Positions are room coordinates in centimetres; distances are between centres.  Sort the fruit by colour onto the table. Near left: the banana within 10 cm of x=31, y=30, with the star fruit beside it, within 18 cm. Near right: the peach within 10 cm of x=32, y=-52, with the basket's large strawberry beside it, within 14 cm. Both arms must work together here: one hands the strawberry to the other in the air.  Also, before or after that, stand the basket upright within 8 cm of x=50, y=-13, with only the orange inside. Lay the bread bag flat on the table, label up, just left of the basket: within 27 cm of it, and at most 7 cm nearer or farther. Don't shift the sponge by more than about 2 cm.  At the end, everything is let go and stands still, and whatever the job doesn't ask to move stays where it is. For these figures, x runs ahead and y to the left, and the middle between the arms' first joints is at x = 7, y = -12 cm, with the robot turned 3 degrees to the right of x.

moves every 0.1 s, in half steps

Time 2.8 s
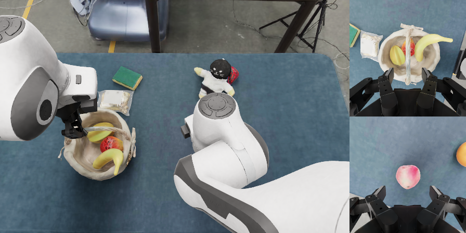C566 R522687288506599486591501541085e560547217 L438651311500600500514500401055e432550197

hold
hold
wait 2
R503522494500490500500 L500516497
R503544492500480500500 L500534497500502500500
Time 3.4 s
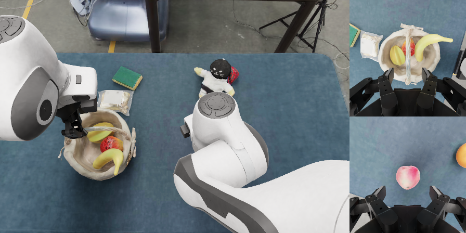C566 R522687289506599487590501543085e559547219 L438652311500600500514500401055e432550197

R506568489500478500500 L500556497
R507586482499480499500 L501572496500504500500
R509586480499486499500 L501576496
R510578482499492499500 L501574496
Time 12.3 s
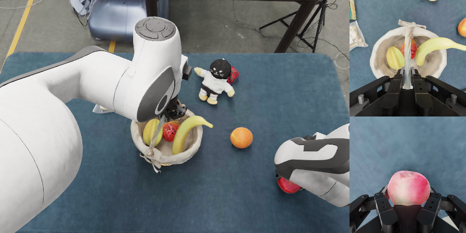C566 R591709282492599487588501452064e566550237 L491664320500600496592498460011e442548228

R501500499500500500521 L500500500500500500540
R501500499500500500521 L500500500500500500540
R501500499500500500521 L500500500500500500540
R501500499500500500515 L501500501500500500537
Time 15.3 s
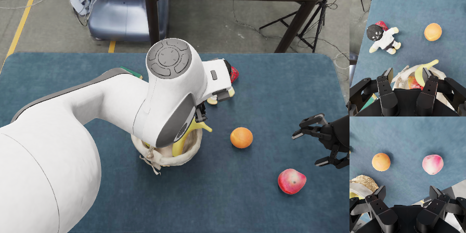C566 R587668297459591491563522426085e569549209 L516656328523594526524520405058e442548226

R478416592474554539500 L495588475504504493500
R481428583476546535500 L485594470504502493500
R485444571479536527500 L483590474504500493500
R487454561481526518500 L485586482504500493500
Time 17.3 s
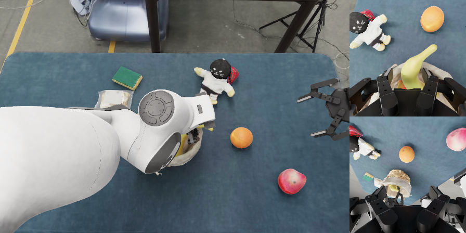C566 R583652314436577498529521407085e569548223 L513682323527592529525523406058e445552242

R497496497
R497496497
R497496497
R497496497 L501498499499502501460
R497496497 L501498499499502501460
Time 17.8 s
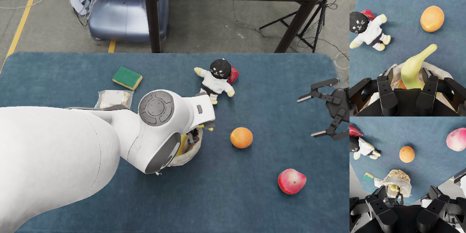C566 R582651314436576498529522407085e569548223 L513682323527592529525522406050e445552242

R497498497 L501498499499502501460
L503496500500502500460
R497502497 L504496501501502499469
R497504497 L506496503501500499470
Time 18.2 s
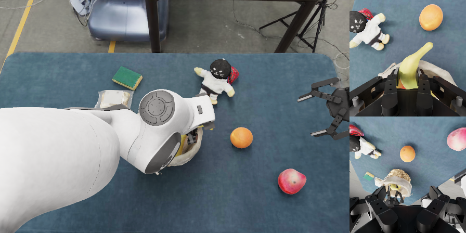C566 R582651314435576498529522407085e569548223 L513682323527592528524522405030e445551242

R499504496 L504496504501500499470
R499504499 L504496504
L504496504
L504496504
L503496503
L503496503
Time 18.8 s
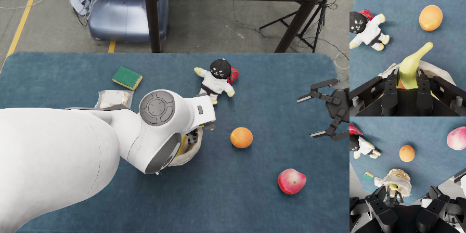C566 R582651313435576498529522407085e569548222 L513682323527592528523522405030e445551242

L501498504
L501500504
L500500503
hold
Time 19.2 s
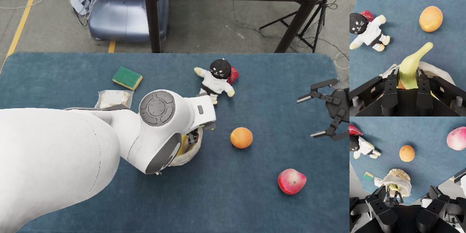C566 R582651314435576498529522407085e569548222 L514682323527592529524523406030e445551241

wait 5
L503476500497502503490
L506452497496504504490
L507426501496504504490
L506406506497504506490
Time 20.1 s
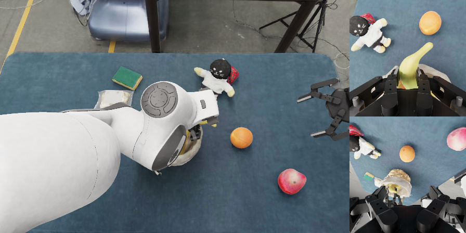C566 R582651314435576498529522407085e569548223 L515676324527592527523520405030e444550238

L504398513500504506490
L503398517500504506490
L501398516496502507490
L499400513494498508490
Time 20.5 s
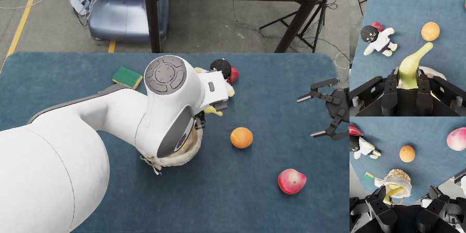C566 R582651314436576498529522407085e569548223 L517661326525593526522520405030e443548227

L489404463487492513490
L478408412482484515490
L443428377477478520490
L412444359476472521490
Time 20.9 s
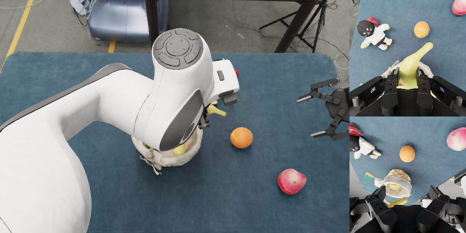C566 R582651314436576498529522407085e569548223 L515649316517597516526511404030e440548215

L369478379476472521490
L337508403477470522490
L317536431477472520490
L312552449476472518490
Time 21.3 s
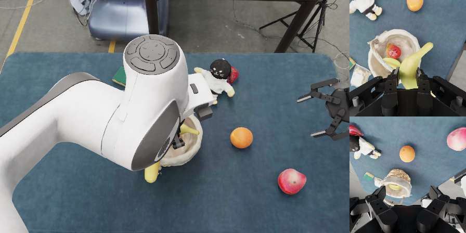C566 R582651314436576498529522407085e569548223 L493649302505600505537502407030e437550199

L312560463476474518490
L312562472477476520490
L312562478479480521490
L312560480479482521490
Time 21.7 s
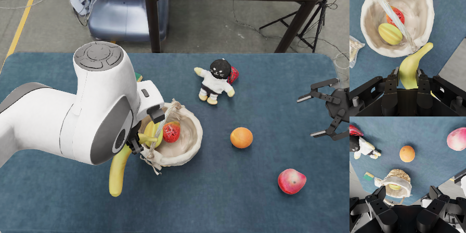C566 R582651314436576498529522407085e569548223 L467658299497600492550494413030e437551197

L313560479479482521490
L316560479479482521490
L319564482476482521490
L322568482473482521490
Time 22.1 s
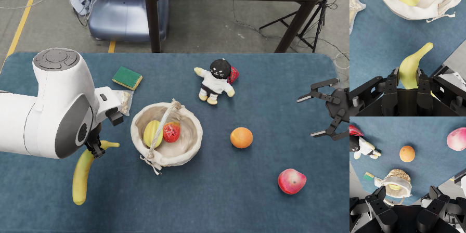C566 R582651314436576498529522407085e569548223 L440666296489598482559492420030e438550201

L323572483472482520490
L323574486470482518490
L325578490472484517490
L326578495474484517490
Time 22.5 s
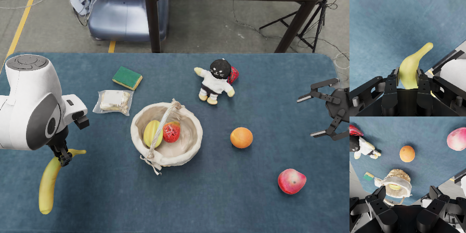C566 R582651314436576498529522407085e569548223 L417675292484594470567488427030e438548213

L342584499477486514490
L356590502480486514490
L394600504486490511490
L425608507489494508490
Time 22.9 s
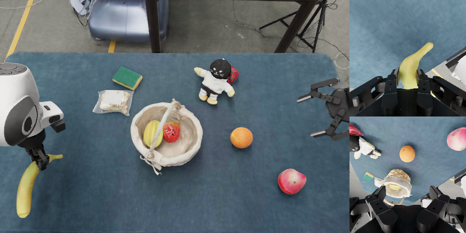C566 R582651314436576498529522407085e569548223 L395688291482590460573485433030e428548232

L456608507493496507490
L475604505494498508490
L482588504496500507490
L484572504496500507490
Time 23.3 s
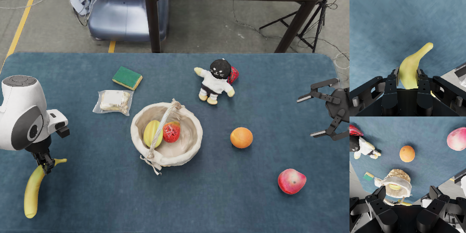C566 R582651314436576498529522407085e569548223 L393700291482589458574484435030e422552245

L482558504497502506490
L479548504499502507490
L479542504499502507490
L480538503499500507490
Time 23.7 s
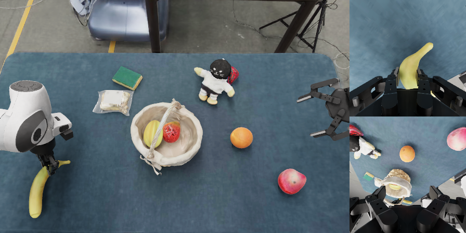C566 R582651314436576498529522407085e569548223 L393708292483589457574483435030e418555252

L482528501499500507490
L482520501499502507490
L482514501500502508490
L482512501500502508490
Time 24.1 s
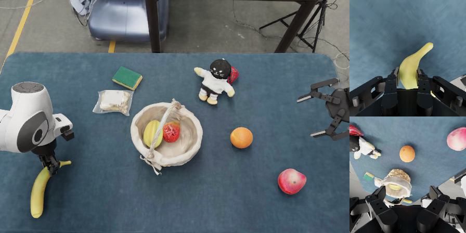C566 R582651314436576498529522407085e569548223 L392710292483589457574483435030e417556254

L482510501500502508490
L483510500499502507490
L487510501
L493508501
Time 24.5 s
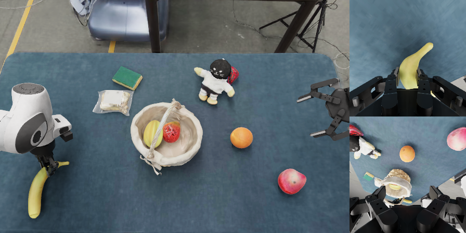C566 R582651314436576498529522407085e569548223 L390710291481588457574485435030e417556255

L500506503
hold
hold
hold
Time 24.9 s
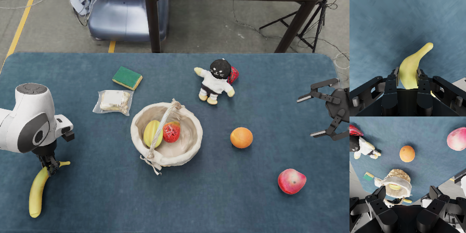C566 R582651314436576498529522407085e569548223 L391712292480588457574485434030e417557256

L499496499
L497496497
L497496497
L499496499
L499496499
L500496500
L500496500
L500496500500500500540
L500496500500500500540
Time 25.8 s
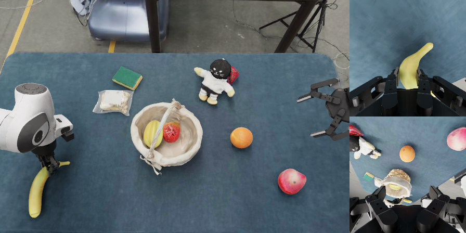C566 R582651314436576498529522407085e569548223 L390711292480588457574485435034e417557256

L499496499500500500540
L499496499500500500540
L500496497500500500530
L500496497500500500519
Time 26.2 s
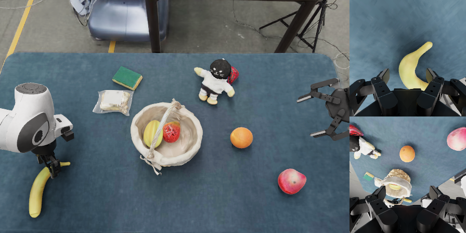C566 R582651314436576498529522407085e569548223 L390711292480588457574485435072e417557256

L500498497500500500507
hold
L501498496
L501500496
L501500496
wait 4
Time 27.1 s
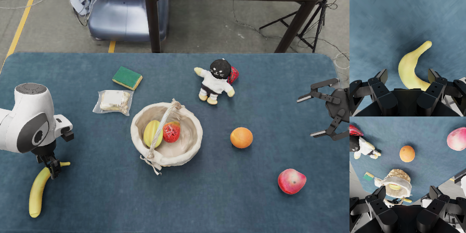C566 R582651314436576498529522407085e569548223 L390711292480588457574485435079e417557255

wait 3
L504474507
L507448513
L517404523501504499500
L527368533503508497500
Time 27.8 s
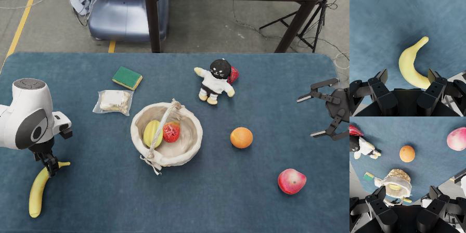C566 R582651314435576498529522407085e569548223 L390704293478587456573485434079e420554250

L559346537507520496500
L587338537510532496500
L627354529513544496500
L657376517513552496500
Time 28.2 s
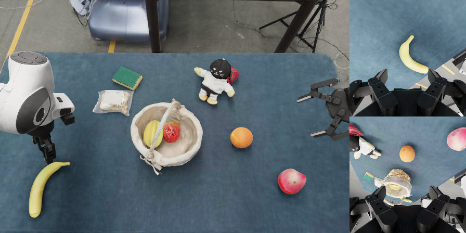C566 R582651314435576498529522407085e569548223 L401681300471589465561489422079e431548231

L672394507514556494500
L675406504514556494500
L675414504513558493500
L675420507513558493500
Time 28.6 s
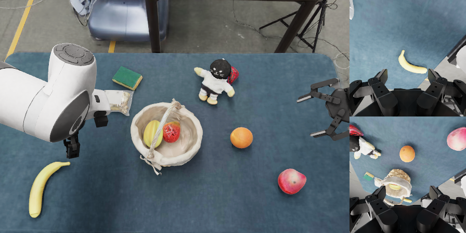C566 R582651314435576498529522407085e569548223 L426666302462591481535495407079e438548211

L680432508511560492500
L687442510510560493500
L691454511509560492500
L698462513507560493500
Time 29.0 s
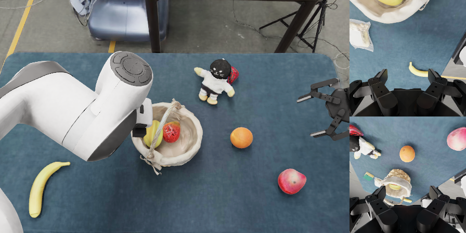C566 R582651314435576498529522407085e569548223 L451657304459591501504503400079e439550200

L702474517506560492500
L706484518506560492500
L708498520504558490500
L709510521503558492500
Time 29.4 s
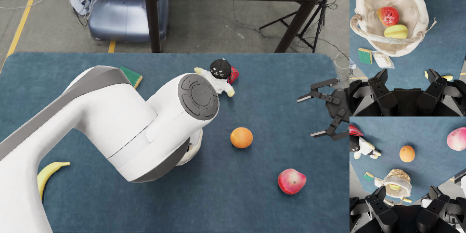C566 R582651314435576498529522407085e569548223 L478652305462590521474511404079e439550200

L692518524500552494500
L679524525497546494500
L654526522494534494500
L633526521494524494500
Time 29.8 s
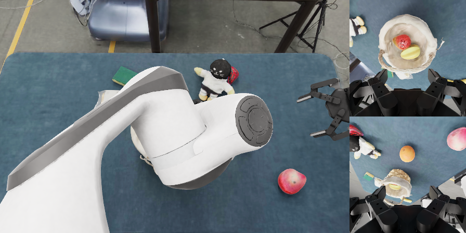C566 R582651314435576498529522407085e569548223 L500653307468589532452514413079e442549209

L595522513494512494500
L565520509496506493500
L542514506496502493500
L531510503497500494500
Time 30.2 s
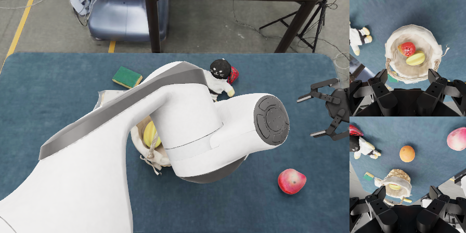C566 R582651314435576498529522407085e569548223 L506654308470590532449513415079e444548216

L528508503497500494500
L528508503
L527508502
L521510502
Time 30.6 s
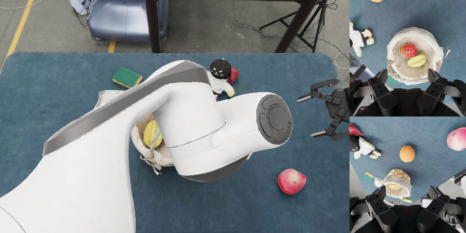C566 R582651314435576498529522407085e569548223 L509654309472590532449514415079e444548217

L513508501
L504504501
hold
L496496501
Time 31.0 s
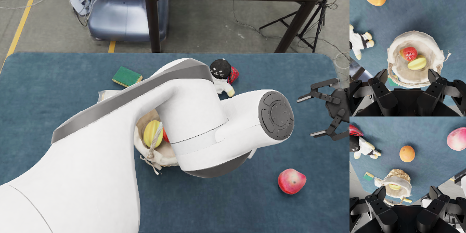C566 R582651314435576498529522407085e569548223 L511656309472591530449513415079e444548220

L496496499
L496496499
L496496499
L496496499
L496496499
L496496499
L496496499
L491520503
L487544507
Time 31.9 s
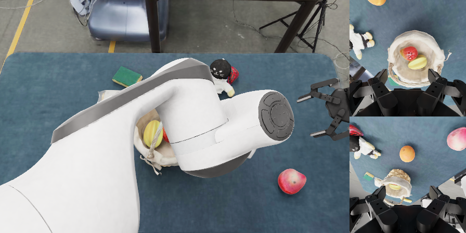C566 R582651314435576498529522407085e569548223 L510656309472591531449513415079e445548221

L480578511
L474606517
L470610524496492496500
L469606531494488491500
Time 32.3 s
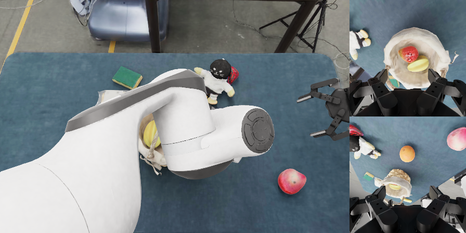C566 R582651314435576498529522407085e569548223 L506667311472590534449516416079e445549225

L467592535497484489500
L469582537500482489500
L470576532503478486500
L473574530504476484500
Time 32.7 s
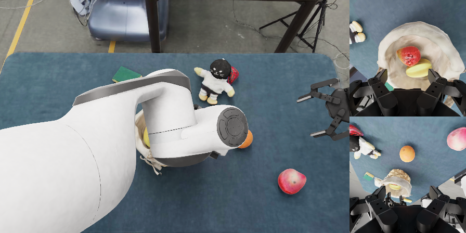C566 R582651314435576498529522407085e569548223 L501678316473590534457520412079e445550235

L474576525507474482500
L474578525509472480500
L477580522507470479500
L479582518507470479500
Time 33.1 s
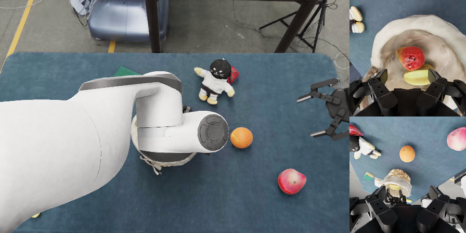C566 R582651314435576498529522407085e569548223 L497687320477590537471530409079e445552243

L483576517506470480500
L487572515506472480500
L491566514506474480500
L496562513507474482500
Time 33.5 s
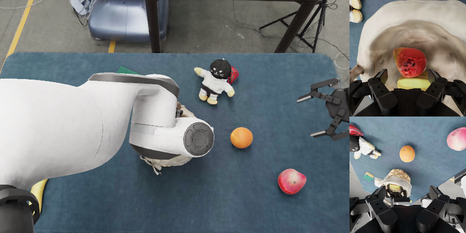C566 R582651314435576498529522407085e569548223 L493696322480590540486537408079e445554251

L496558513506478483500
L500558514504480484500
L504544513503486489500
L508530511499490493500
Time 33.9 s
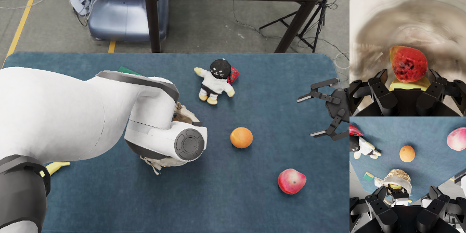C566 R582651314435576498529522407085e569548223 L491702323482589541496541409079e445557256

L511520509499494496500
L511514509
L511510509
L510510510
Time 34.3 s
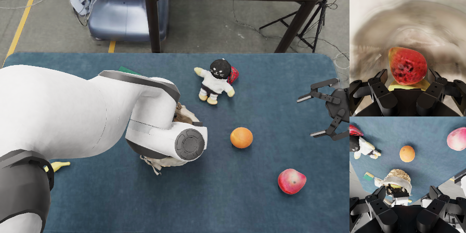C566 R582651314435576498529522407085e569548223 L492703323483590541497541409079e445558258

L508510509
L504510507
L501508504
L499504501
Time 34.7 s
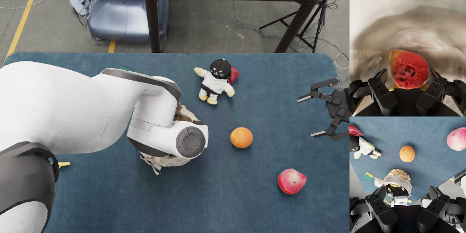C566 R582651314435576498529522407085e569548223 L493704324483590540498540409079e445559259

hold
L499496499
L499494499
L499494499
L499494499
L499494499
L499494499
L499494499
L499494499
L497494500501500501460
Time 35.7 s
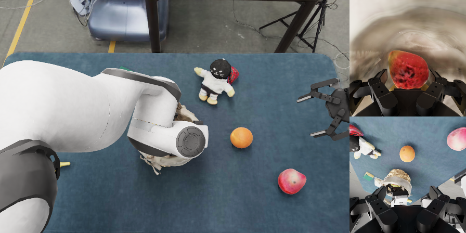C566 R582651314435576498529522407085e569548223 L493705324483590540498540408079e445559260

L497494500501500501460
L497496500501500501460
L499498499500500500460
L497500497500500500460
